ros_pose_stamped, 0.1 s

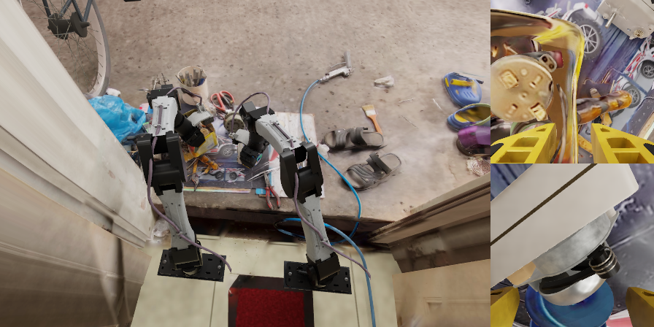R 415 30 32, 3 3 -100, 89 -45 1, 73. L 417 237 107, 10 -42 -90, -74 -64 22, 23. Camera -132 33 924, 50 3 -87, 9 -100 2
right_pose: {position: {x: 0.4154, y: 0.0304, z: 0.0323}, orientation: {x: -0.851, y: -0.525, z: -0.019, w: 0.006}}
right_gripper: {position: 0.0728}
left_pose: {position: {x: 0.4169, y: 0.2368, z: 0.1074}, orientation: {x: 0.896, y: -0.387, z: 0.130, w: 0.177}}
left_gripper: {position: 0.0232}

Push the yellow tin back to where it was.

right_pose: {position: {x: 0.4118, y: 0.0311, z: 0.0236}, orientation: {x: -0.853, y: -0.521, z: -0.008, w: 0.012}}
right_gripper: {position: 0.0741}
left_pose: {position: {x: 0.4132, y: 0.2350, z: 0.1024}, orientation: {x: 0.896, y: -0.386, z: 0.124, w: 0.182}}
left_gripper: {position: 0.0221}
